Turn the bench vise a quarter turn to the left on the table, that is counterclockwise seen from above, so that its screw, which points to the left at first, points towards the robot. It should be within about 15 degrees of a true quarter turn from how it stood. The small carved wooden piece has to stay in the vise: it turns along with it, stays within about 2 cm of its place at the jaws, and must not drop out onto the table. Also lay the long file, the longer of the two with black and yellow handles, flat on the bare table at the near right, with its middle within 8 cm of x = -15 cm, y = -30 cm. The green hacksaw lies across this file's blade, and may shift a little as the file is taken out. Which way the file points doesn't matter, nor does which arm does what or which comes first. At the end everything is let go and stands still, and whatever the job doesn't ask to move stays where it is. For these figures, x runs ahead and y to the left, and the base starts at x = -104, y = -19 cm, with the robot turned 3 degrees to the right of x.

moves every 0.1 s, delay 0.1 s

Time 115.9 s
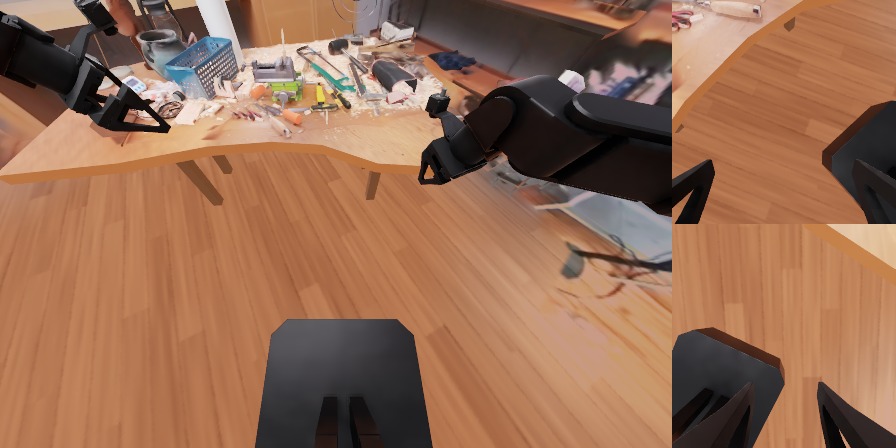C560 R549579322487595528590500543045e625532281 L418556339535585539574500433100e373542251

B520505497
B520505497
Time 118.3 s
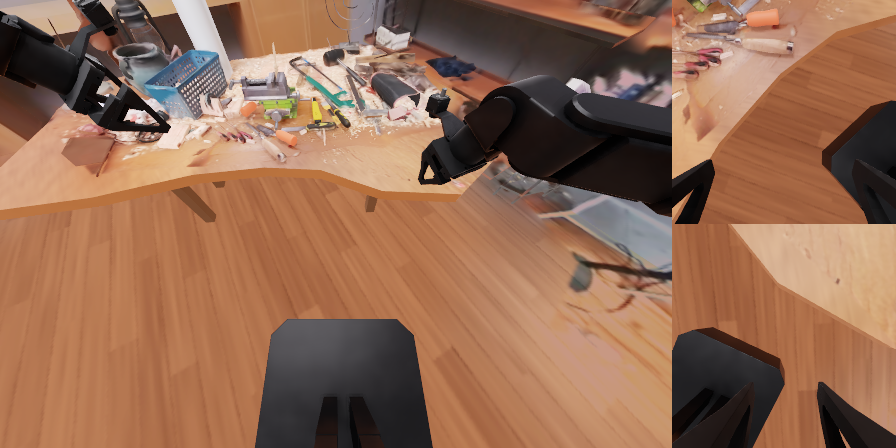C560 R549579322487595528590500543045e625532281 L418556339535585539574500433100e373542251

B520505498
B520505498
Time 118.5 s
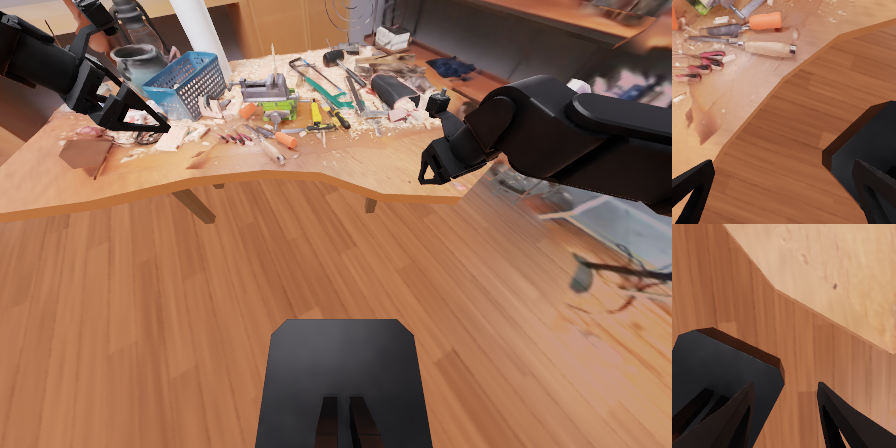C560 R549579322487595528590500543045e625532281 L418556339535585539574500433100e373542251

B520504497
B520504497
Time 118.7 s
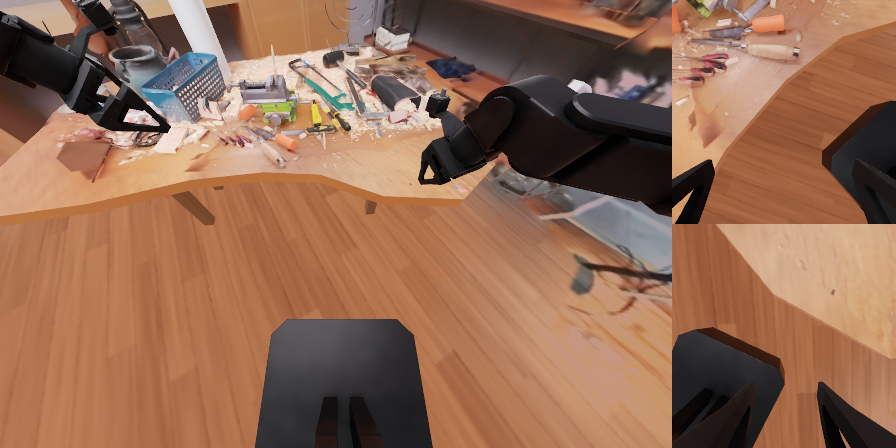C560 R549579322487595528590500543045e625532281 L418556339535585539574500433100e373542251

B520504497
B520504497
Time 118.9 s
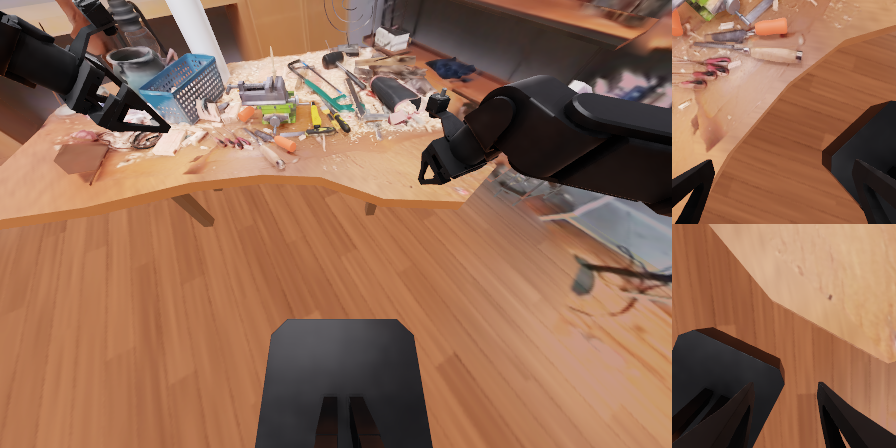C560 R549579322487595528590500543045e625532281 L418556339535585539574500433100e373542251

B520505498
B520505498
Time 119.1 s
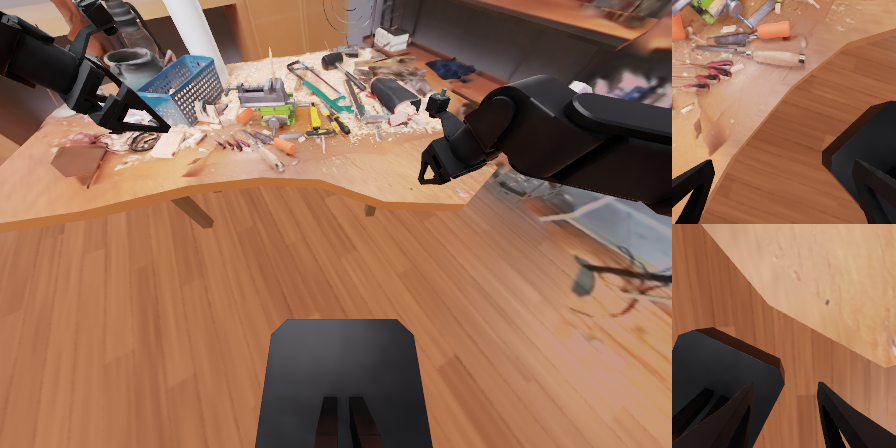C560 R549579322487595528590500543045e625532281 L418556339535585539574500433100e373542251

B520505498
B521505497
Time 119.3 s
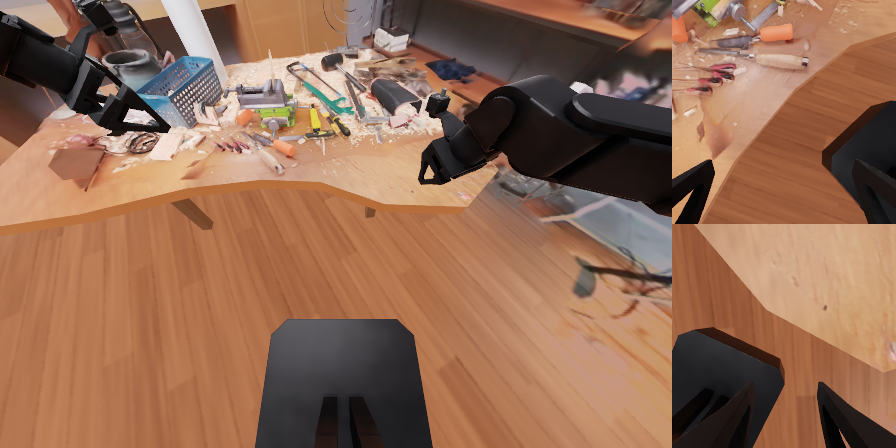C560 R549579322487595528590500543045e625532281 L418556339535585539574500433100e373542251

B521504497
B521504498
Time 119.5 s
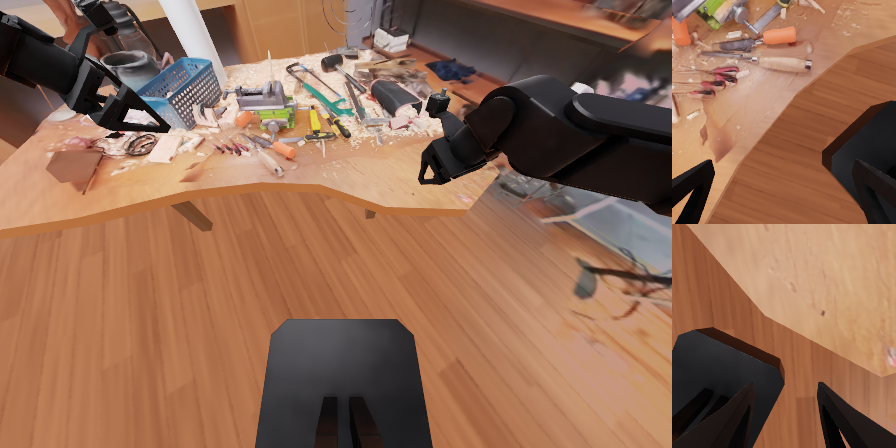C560 R549579322487595528590500543045e625532281 L418556339535585539574500433100e373542251

B520504498
B520504497
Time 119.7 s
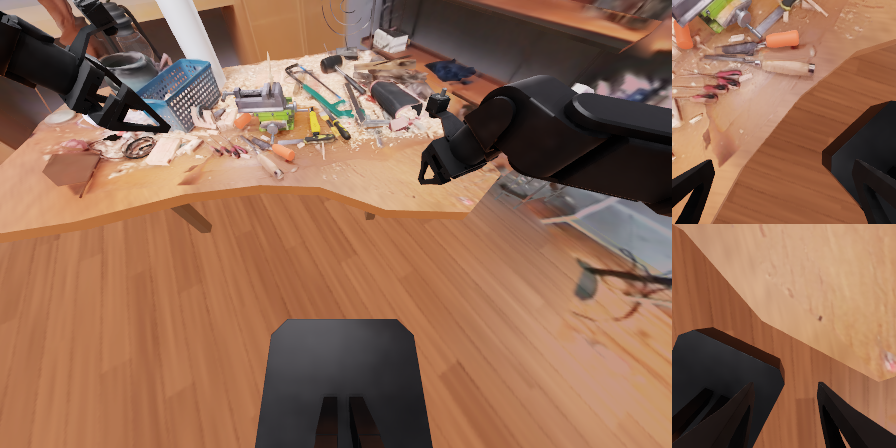C560 R549579322487595528590500543045e625532281 L418556339535585539574500433100e373542251

B520505497
B520505497
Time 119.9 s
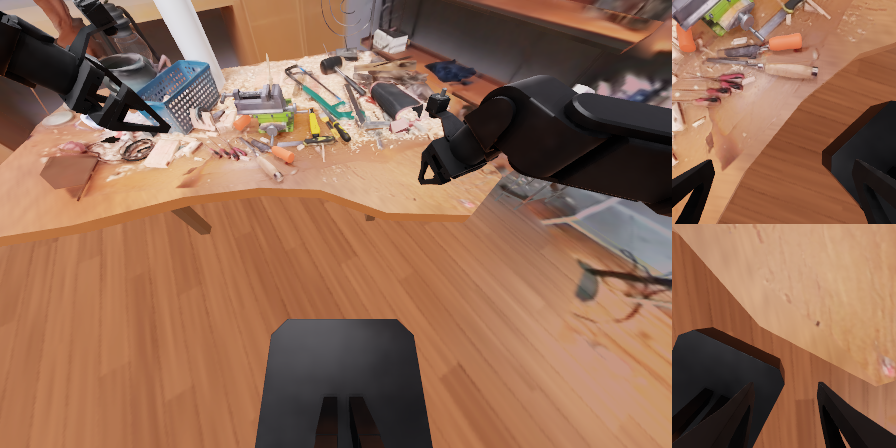C560 R549579322487595528590500543045e625532281 L418556339535585539574500433100e373542251

B520505497
B520505498
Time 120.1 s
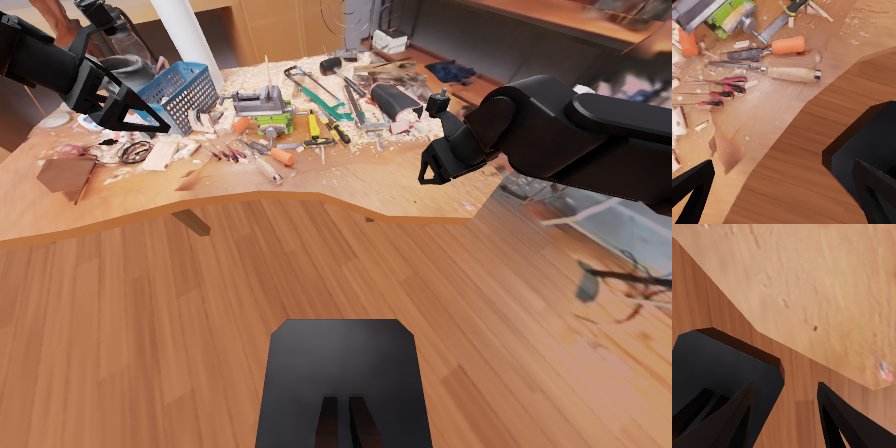C560 R549579322487595528590500543045e625532281 L418556339535585539574500433100e373542251

B520504498
B520504498
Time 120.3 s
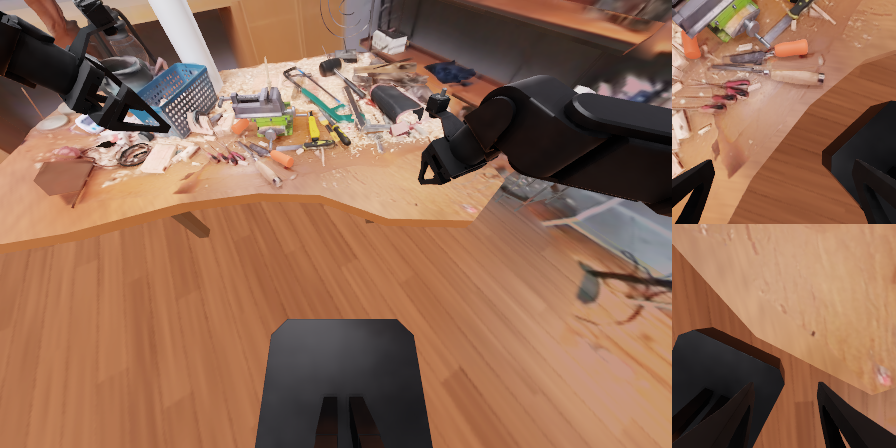C560 R549579322487595528590500543045e625532281 L418556339535585539574500433100e373542251

B520504497
B520504497
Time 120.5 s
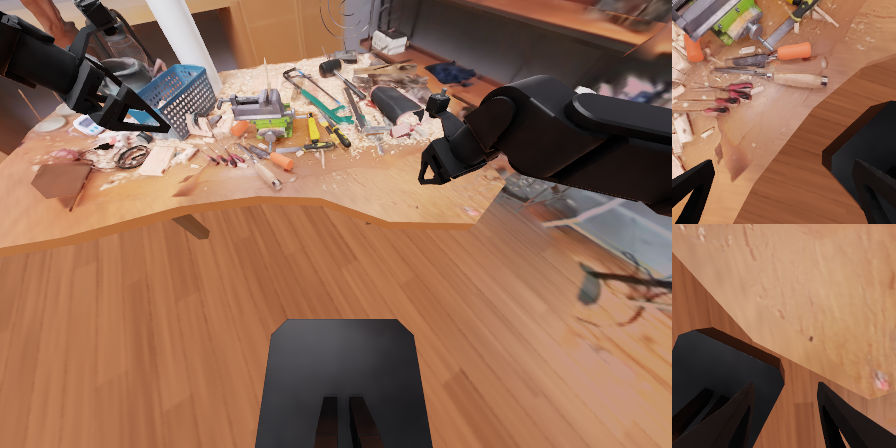C560 R549579322487595528590500543045e625532281 L418556339535585539574500433100e373542251

B520505497
B520505498
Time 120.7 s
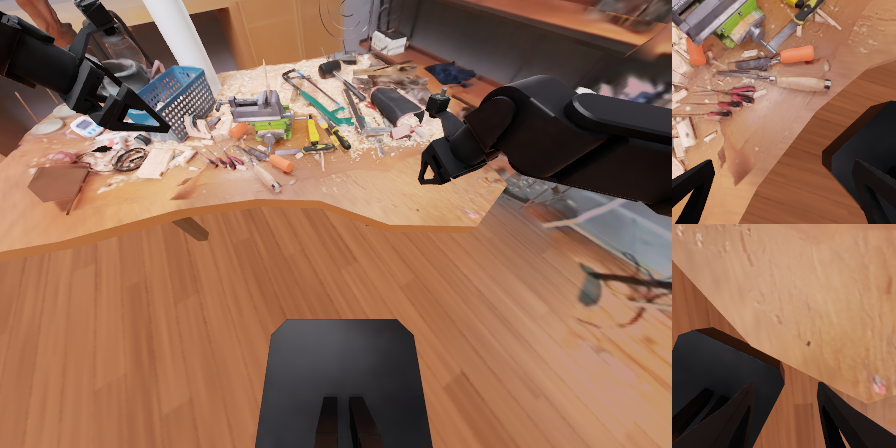C560 R549579322487595528590500543045e625532281 L418556339535585539574500433100e373542251

B520505498
B520504498
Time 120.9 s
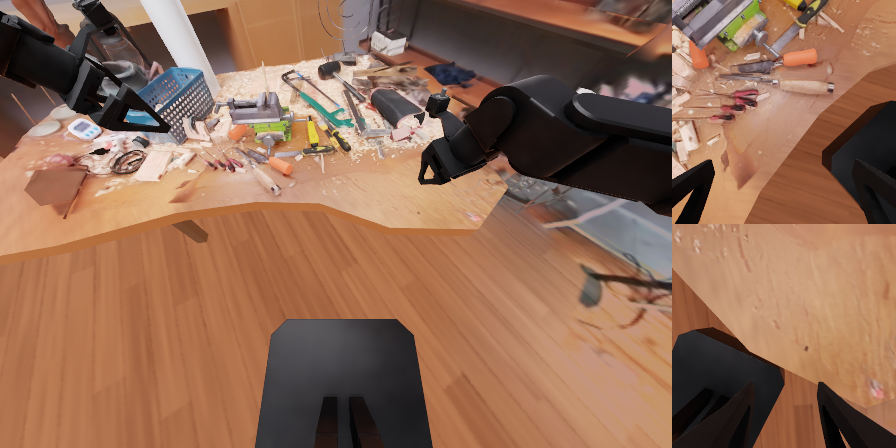C560 R549579322487595528590500543045e625532281 L418556339535585539574500433100e373542251

B520504498
B520504497
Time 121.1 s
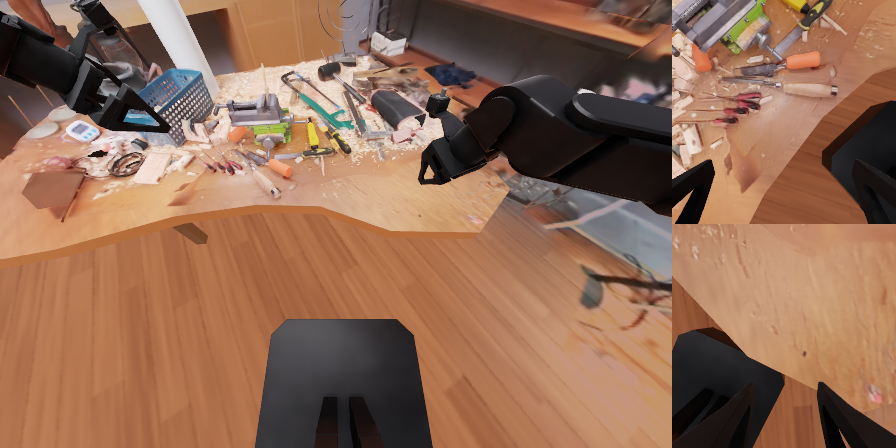C560 R549579322487595528590500543045e625532281 L418556339535585539574500433100e373542251

B520504497
B520505497
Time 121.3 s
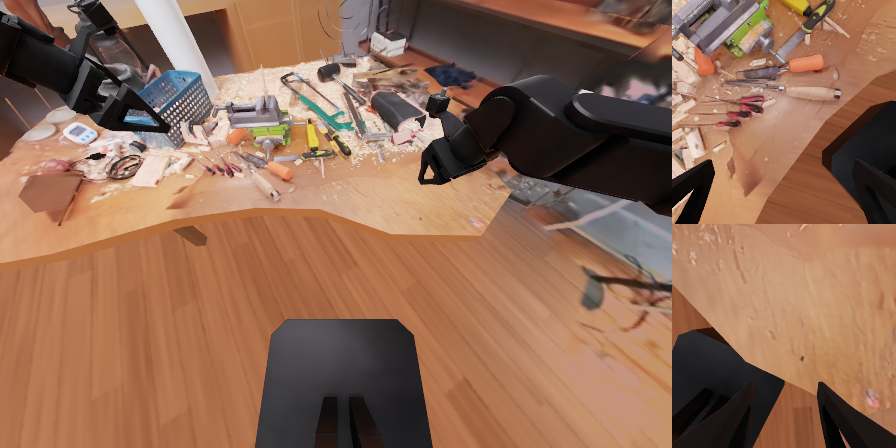C560 R549579322487595528590500543045e625532281 L418556339535585539574500433100e373542251

B520505498
B520505498
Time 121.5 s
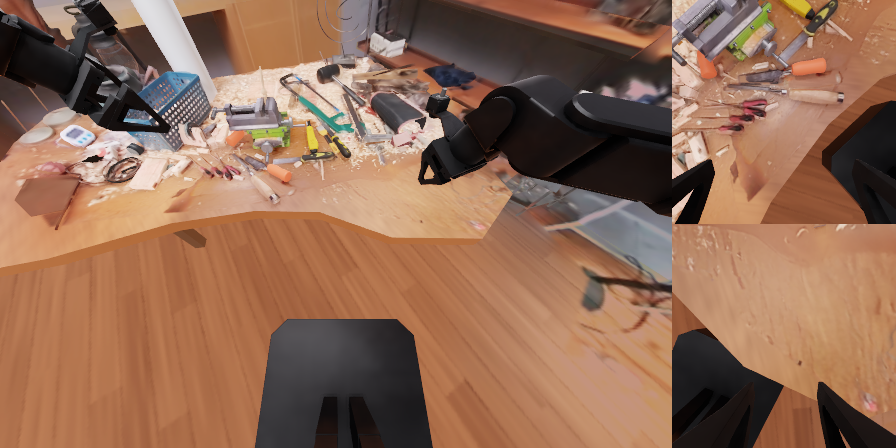C560 R549579322487595528590500543045e625532281 L418556339535585539574500433100e373542251

B520505498
B520504497
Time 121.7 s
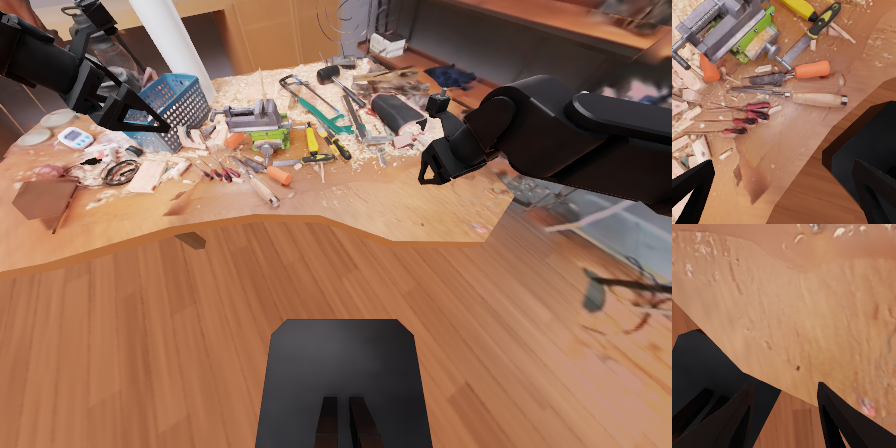C560 R549579322487595528590500543045e625532281 L418556339535585539574500433100e373542251

B520504497
B520504497
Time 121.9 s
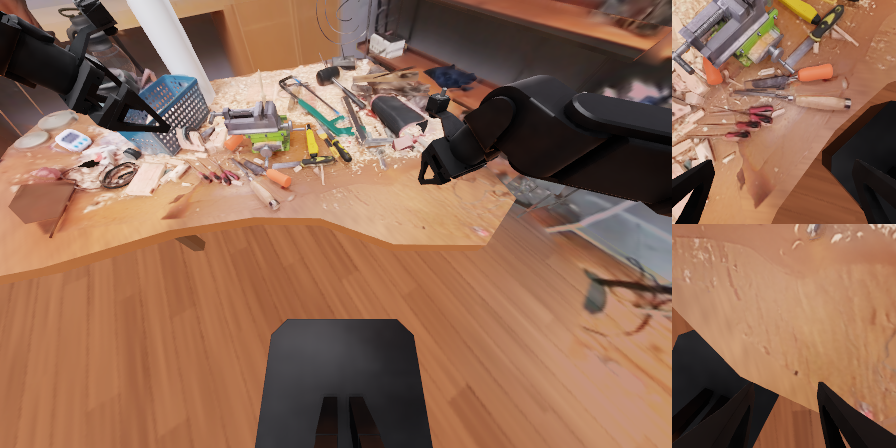C560 R549579322487595528590500543045e625532281 L418556339535585539574500433100e373542251

B520504497
B520505498
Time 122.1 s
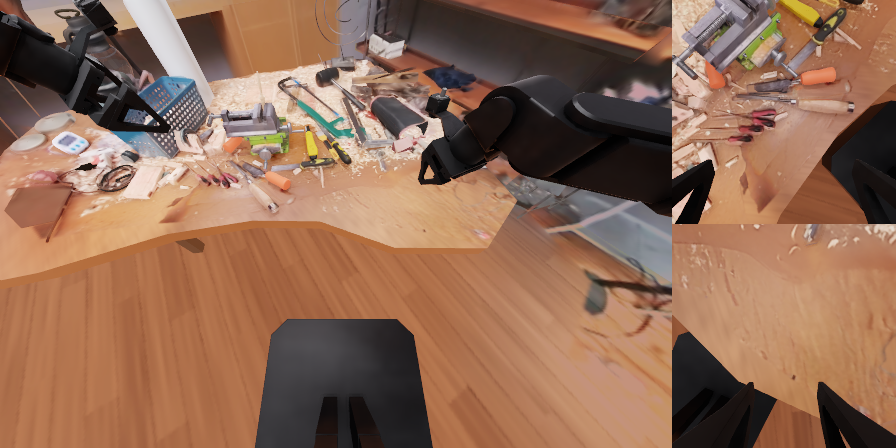C560 R549579322487595528590500543045e625532281 L418556339535585539574500433100e373542251

B520505498
B520505498
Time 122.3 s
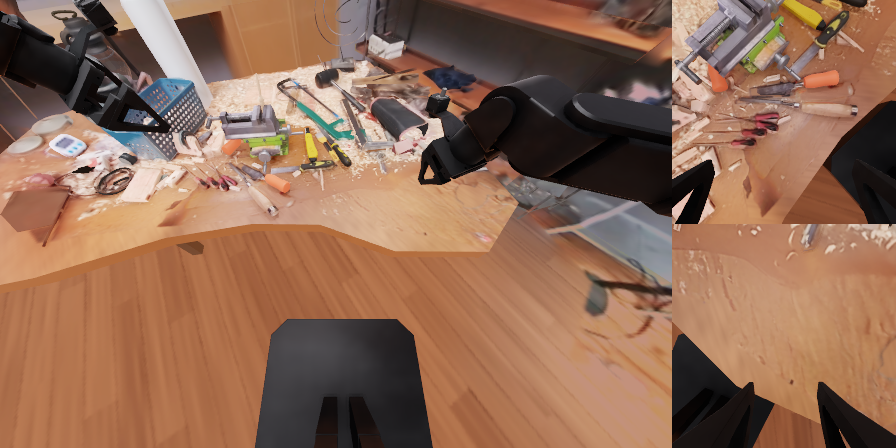C560 R549579322487595528590500543045e625532281 L418556339535585539574500433100e373542251

B520505498
B520504497
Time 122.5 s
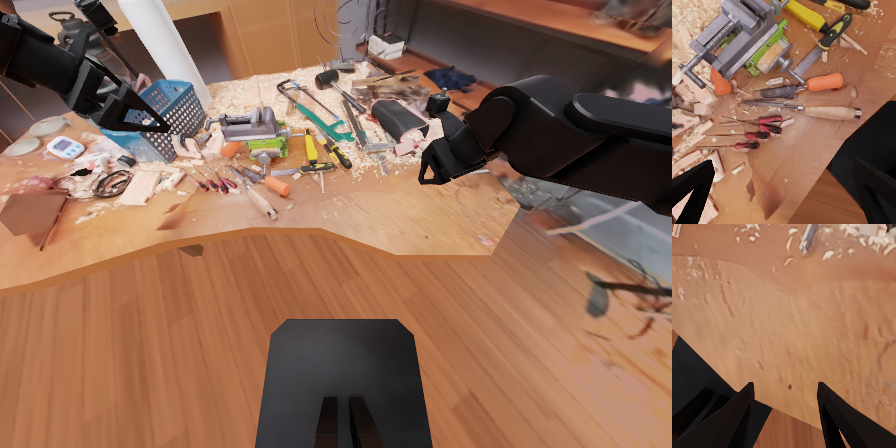C560 R549579322487595528590500543045e625532281 L418556339535585539574500433100e373542251

B520504497
B520504497
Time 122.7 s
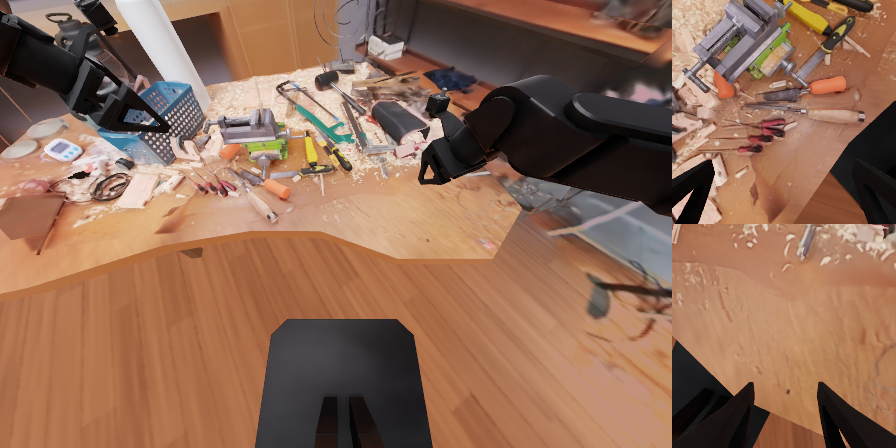C560 R549579322487595528590500543045e625532281 L418556339535585539574500433100e373542251

B520504498
B520505498
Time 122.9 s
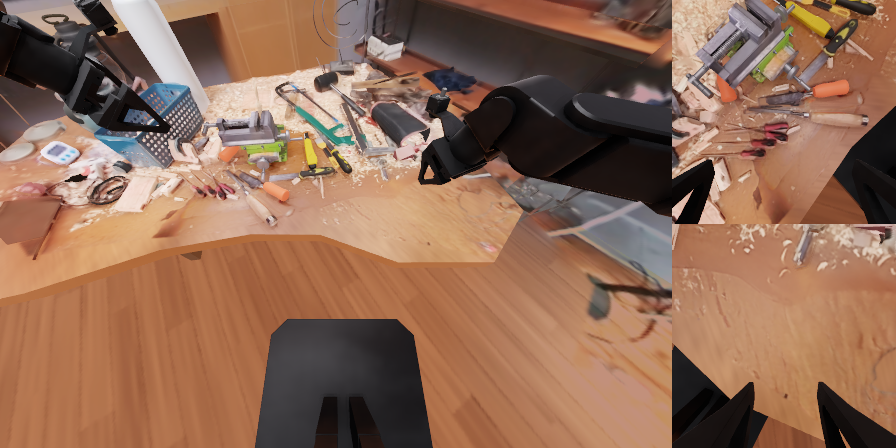C560 R549579322487595528590500543045e625532281 L418556339535585539574500433100e373542251

B520505498
B520505497
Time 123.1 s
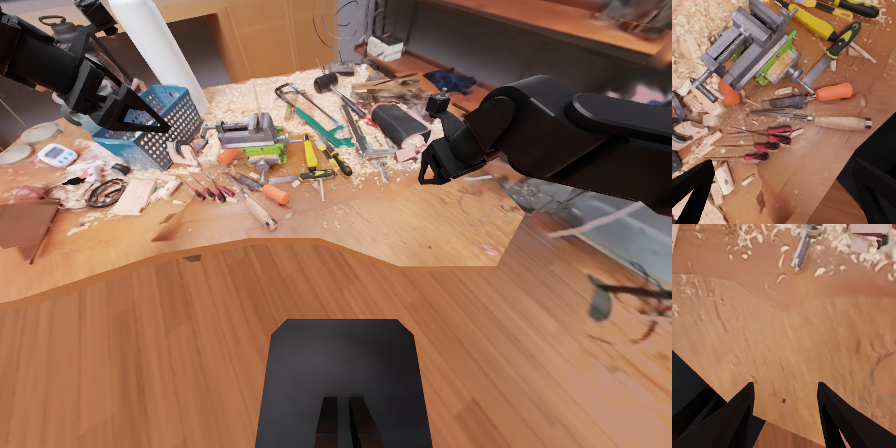C560 R549579322487595528590500543045e625532281 L418556339535585539574500433100e373542251

B520505497
B520504497
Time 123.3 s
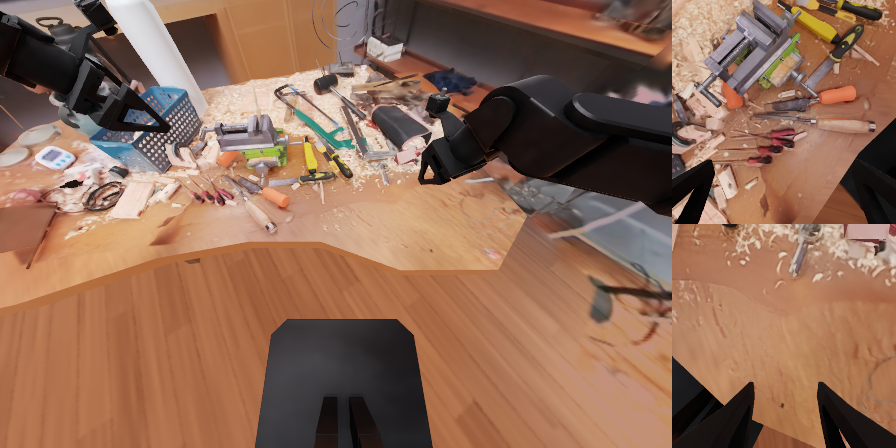C560 R549579322487595528590500543045e625532281 L418556339535585539574500433100e373542251

B520504497
B520504498
